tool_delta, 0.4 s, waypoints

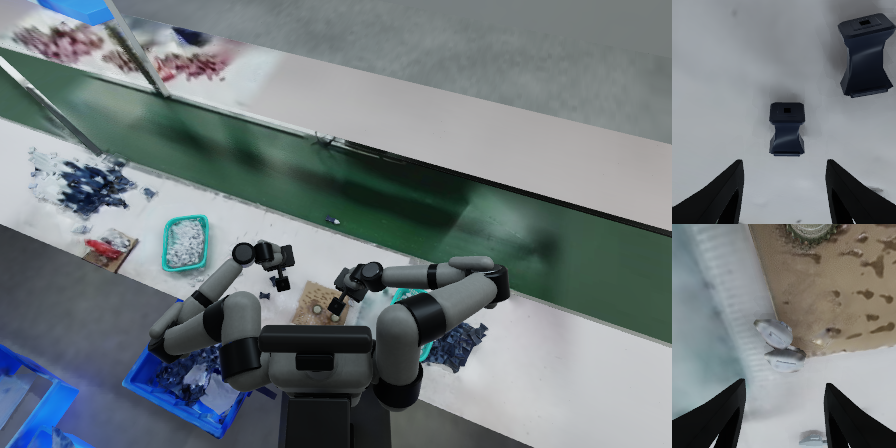R 29 1145 406, 0 100 1, -83 0 56, 43. L -214 1149 522, -4 96 26, -97 2 -23, 45. Camera 1198, -2 86 50, 100 2 0

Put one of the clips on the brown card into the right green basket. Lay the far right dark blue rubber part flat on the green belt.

R502499503499500499501 L500502501499500500501
